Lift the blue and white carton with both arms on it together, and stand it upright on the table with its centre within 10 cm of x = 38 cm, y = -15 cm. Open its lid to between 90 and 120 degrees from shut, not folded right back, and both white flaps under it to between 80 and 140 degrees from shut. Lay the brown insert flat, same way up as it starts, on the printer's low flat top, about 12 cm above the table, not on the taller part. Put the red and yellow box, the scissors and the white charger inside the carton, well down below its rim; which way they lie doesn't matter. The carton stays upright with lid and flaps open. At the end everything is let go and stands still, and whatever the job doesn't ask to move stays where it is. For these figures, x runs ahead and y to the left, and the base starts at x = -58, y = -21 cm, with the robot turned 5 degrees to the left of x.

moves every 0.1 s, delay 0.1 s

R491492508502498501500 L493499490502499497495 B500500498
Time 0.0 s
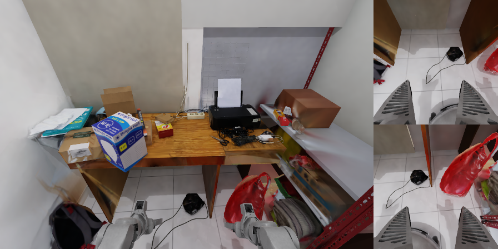C532 R560716347500588548600500498119e548608232 L446713350502587550600497501119e434608230 E500533

R483485516504496503500 L485500479504498493495
R469473528507492505490 L472500461506497489485
R460463537510490507490 L465498450508496486488
R456458542512489507488 L459491445508497488484
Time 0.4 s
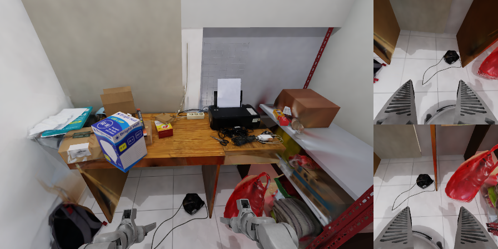C532 R551710354492585553600505506111e550608232 L438712341510582556599485504104e430604218 E500533

R456458543511489507493 L459484447509498490490
R455457540511488507489 L459475454509500493486
R455455539511488507493 L459471456509500495492
R453454533511487508488 L460463459510501497487
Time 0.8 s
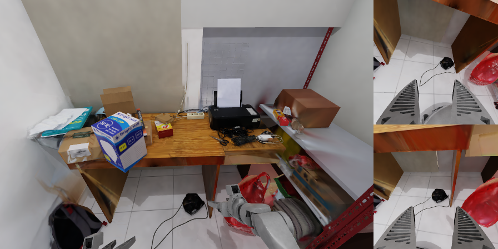C532 R533694368475575562596513523095e553609236 L422704323519572567596471504084e423593198 E500533

R452453530511487508492 L461458460510503499492
R451451524511486507487 L465454463509504500488
R449449520511485507492 L468453466509505501493
R449448514510485507487 L472450467509506502489
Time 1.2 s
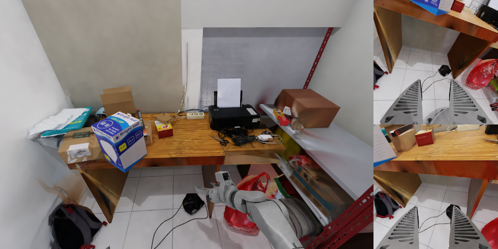C532 R514676378456562565589519542077e556609240 L406686309523561576595470496067e420581184 E500533

R450449509510485507492 L474448467508506503493
R450449502510484507486 L477446468508508504489
R451450498509483507491 L480445469508509505493
R450449490509481507484 L483443470508510505489
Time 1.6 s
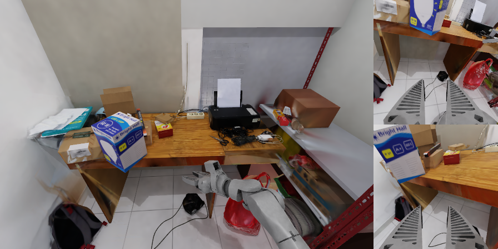C532 R493658379436549560575521563058e559609245 L396664297528553580595476483053e418569176 E500533

R450447484509480507490 L487442469507511506493
R454450477509480507484 L491440470507513507488
R458452473508480506490 L495439470507514507492
R462455464507479506481 L498440471506514508489e483452492
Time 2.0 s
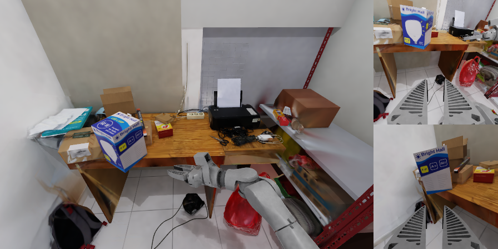C532 R474639371418536544553519583036e563609251 L391640285536547581593486466037e416556170 E500533

R464455458507478506488 L499442471506514508493e481448494
R470460452507478505483 L500456475503513507492
R475462449506478505490 L499468481502509505500
R482471458505482504488 L500483490502505502500
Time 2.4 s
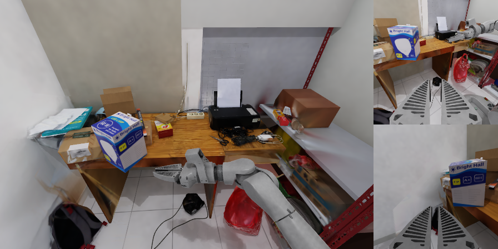C532 R460623352405526519523515596009e567608256 L390620276546545577586498449025e411541168 E500533

R486478469504487503500 L500494496e486477505
R493488484502493502500 Le487479505
R497494494 L499501497
R499498499
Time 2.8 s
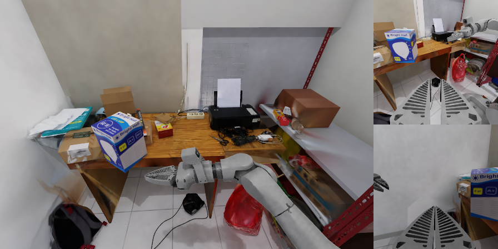C532 R456616342403522505508512599000e569607258 L390617274548544576585500447024e408535169 E500533

R499498499
R499498498
R499499498
hold
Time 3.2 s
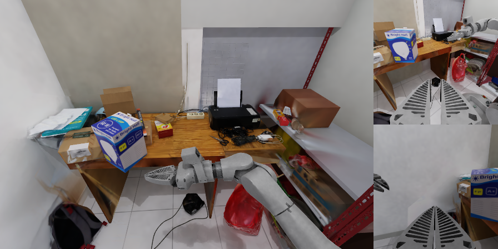C532 R456615342403522505508512599000e569607259 L390617274548545576585500447024e407535169 E500534

hold
E480575
E480575
E490537
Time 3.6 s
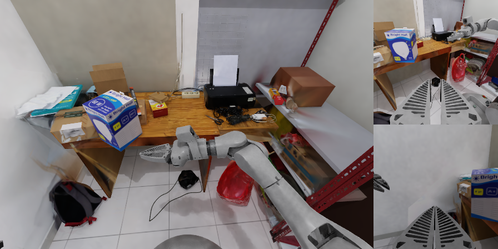C541 R458614338402522502505512599000e573606259 L394616269546545577586500449024e414533165 E498541

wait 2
B505501500
B510501500
B515502500
B519502500
B521503500
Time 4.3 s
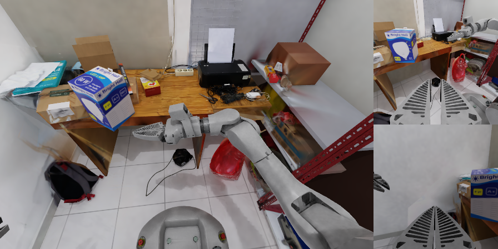C548 R453611339402522500503512599000e570603262 L391613268544544578587500451024e413531164 E496548

B522503500
B523504500
B523504500
B523504500
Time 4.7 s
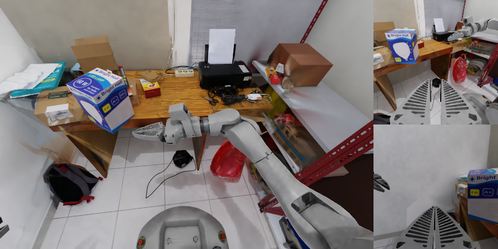C548 R455612337402522500502512599000e572603260 L393613266544544578587500451024e416531162 E496548

B523504500
B523504500
B522504500
B522504500
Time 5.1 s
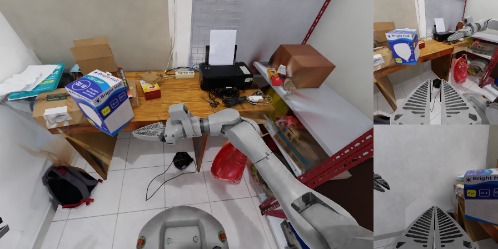C548 R455613336402522501503512599000e571605258 L392615267545544578587500450024e413533162 E496548

B522504500
B522504500
B523504500
B523504500
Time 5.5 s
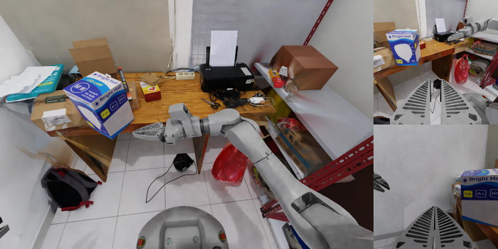C547 R453616337402522499502512599000e570608261 L391618267543544578587500451024e414535163 E496548

B523504500
B523503500
B523503500
B523503500
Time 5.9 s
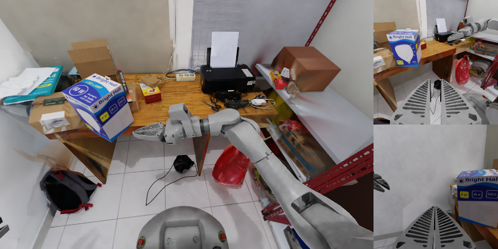C548 R451612338402522499502512599000e568603262 L389613268543544578588500452024e412531164 E496548

B523504500
B522504500
B522504500
B522504500
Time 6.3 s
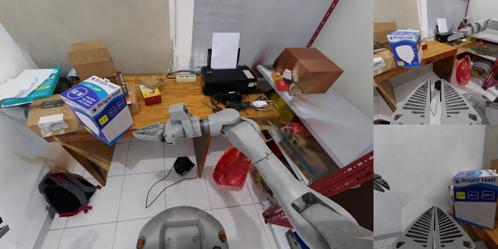C547 R453608333402522499502512599000e570599257 L391609262543544578588500452024e414527159 E496548

B522504500
B523504500
B523504500
B523504500
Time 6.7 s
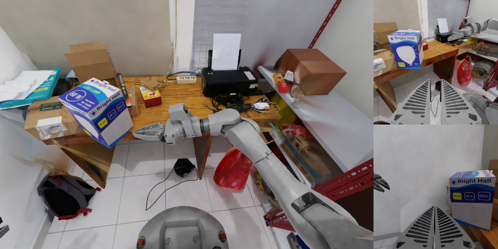C548 R454611335402522499502512599000e571603259 L392613264543544578588500452024e415530160 E496548

B523504500
B523504500
B523504500
B522504500
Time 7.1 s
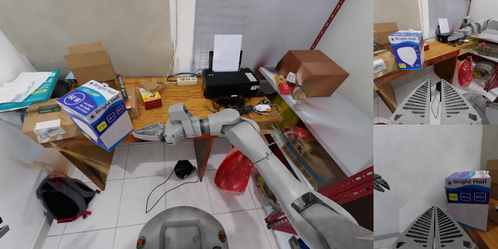C547 R453606337402522501503512599000e570597259 L390607267544544578587500450024e412525163 E496548

B522504500
B522503500
B522503500
B523503500
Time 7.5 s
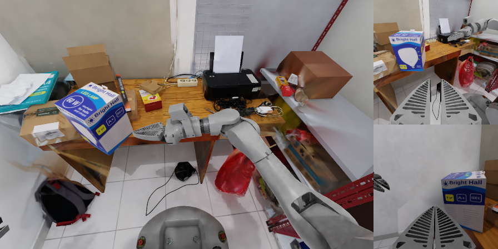C548 R456610333402522500502512599000e573602256 L393612263544544578587500451024e416529159 E496548

B523504500
B523504500
B523504500
B523504500
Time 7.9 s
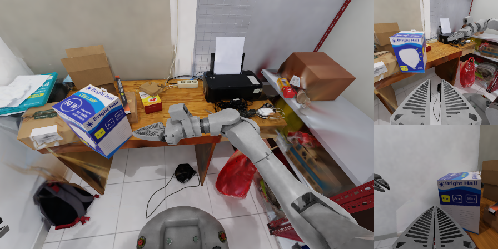C547 R453611344402522501504512599000e569603266 L390612274545544578587500450024e412530170 E496548

B523504499
B522504499
B522504500
B522504500
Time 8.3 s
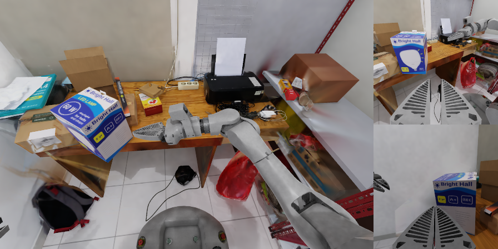C548 R455609335402522500502512599000e573601258 L393611264543544578587500451024e416529160 E496548

B522504500
B523504500
B523504500
B523504500
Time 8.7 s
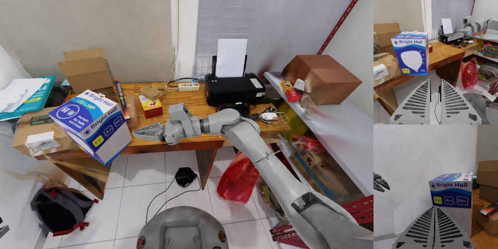C547 R461610342402522500502512599000e578601265 L398611271544544578587500451024e421529167 E496548

B523504500
B523504500
B523503500
B522503500
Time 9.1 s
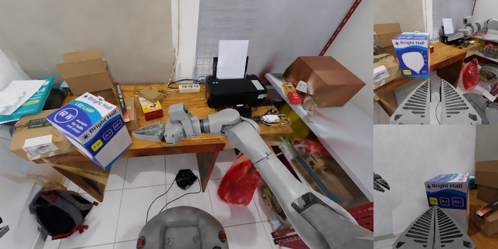C548 R456611339402522500503512599000e573603262 L393613269544544578587500451024e416530164 E496548

B522503500
B522504500
B522504500
B523504500
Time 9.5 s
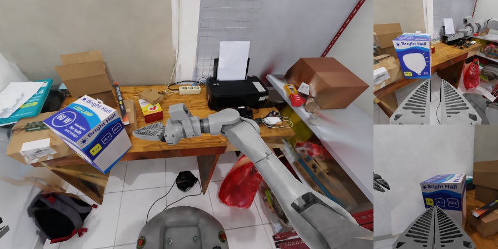C548 R453612339402522500503512599000e570604262 L391614269544544578587500451024e413531165 E496548

B523504500
B523504500
B523504500
B523504500
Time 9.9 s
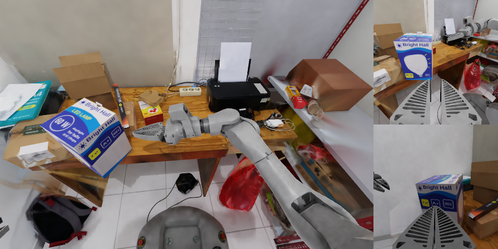C548 R454612339402522500502512599000e572604262 L392614268543544578587500451024e415532164 E496548

B523504500
B523504500
B522504500
B522504500
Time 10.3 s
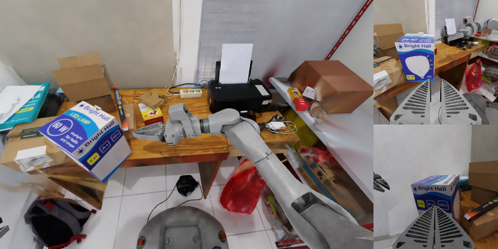C548 R453611333402522499502512599000e571602256 L391612262543544578588500452024e415530158 E496548

B522504500
B522504500
B523504500
B523504500
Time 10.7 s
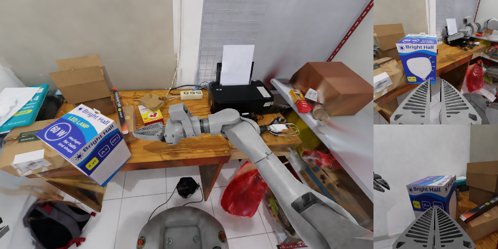C548 R457611336402522500503512599000e574602259 L394612266544544578587500451024e417530162 E496548

B523503500
B523503500
B523503500
B522504500
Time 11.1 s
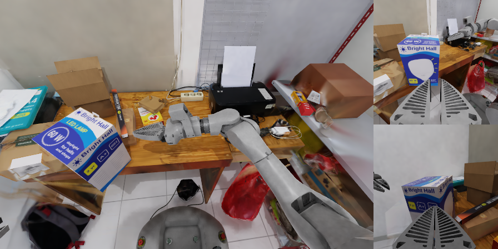C547 R453610339402522501503512599000e570602261 L391611269544544578587500450024e413529165 E496548

B522504500
B522504500
B522504500
B523504500
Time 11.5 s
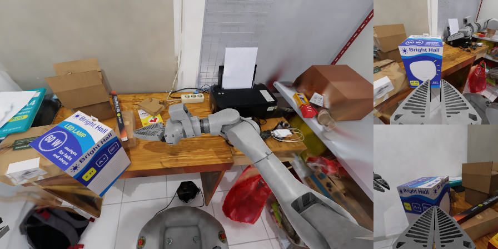C547 R457612343402522500502512599000e574603267 L395613273544544578587500451024e418531169 E496548

B523504500
B523504500
B523504500
B523504500
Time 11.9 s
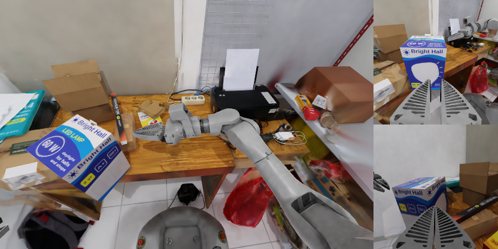C548 R452612337402522500503512599000e569603260 L390613267544544578587500451024e413531163 E496548

B523504500
B523504500
B522504500
B522504500
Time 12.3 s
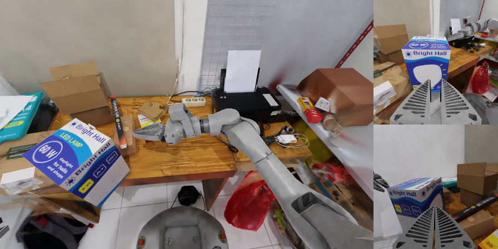C548 R453612339402522499502512599000e570603262 L391613268543544578587500451024e414531164 E496548

B522503500
B522503500
B523503500
B523504500
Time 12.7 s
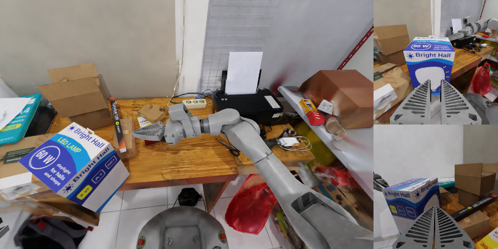C547 R454611340402522500503512599000e571602263 L392612270544544578587500451024e414530166 E496548

B523504500
B523504500
B523504500
B518503500
